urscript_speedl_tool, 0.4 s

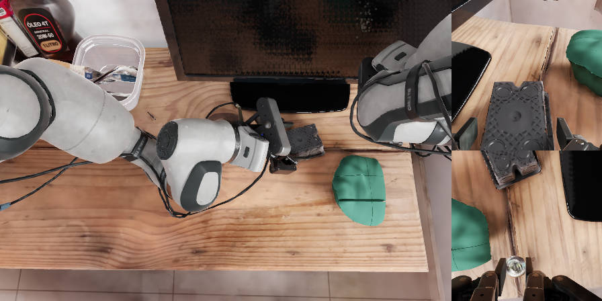R 329 769 304, 1 100 -1, 14 0 99, 24. L 164 853 302, 78 59 20, 25 1 -97, 85. Camera 884, 0 95 31, 100 0 0

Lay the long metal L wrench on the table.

speedl(in_tool([0.000, 0.000, 0.000, 0.00, 0.00, 0.00]), a=5) # right
rq_move(255) # right
speedl(in_tool([0.027, -0.001, -0.041, 0.00, 0.00, 0.00]), a=5) # left
rq_move(0) # left
